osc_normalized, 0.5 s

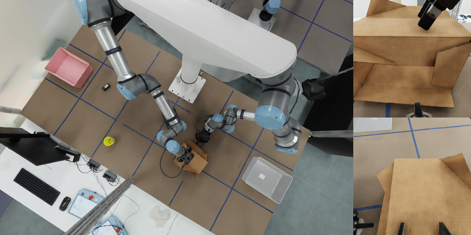R 539 309 154, 8 49 -87, 99 -17 0, 59. L 410 339 48, 78 -7 -62, -10 -99 -1, 0. Camera 445 151 1362, -10 -6 -99, -50 87 0

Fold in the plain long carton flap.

[0.000, 0.000, 0.000, 0.000, 0.000, 0.000, -0.36, 0.182, -0.010, -0.102, 0.007, 0.034, -0.023, 1.00]
